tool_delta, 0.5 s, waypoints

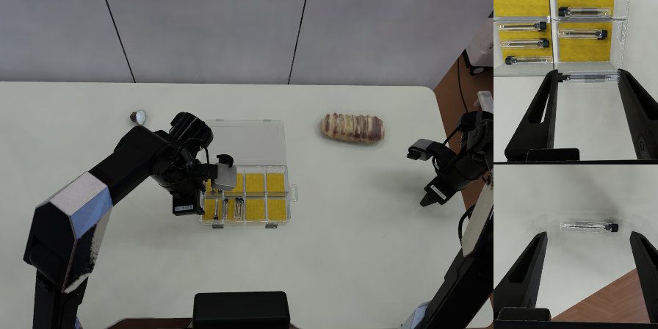R 449 815 330, 0 100 1, 76 0 65, 69. L -66 778 293, 31 95 1, 1 0 -100, 49. Camera 850, 3 90 43, 100 -4 0

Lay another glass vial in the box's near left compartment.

R496501522500500505495 L500501514500500500492
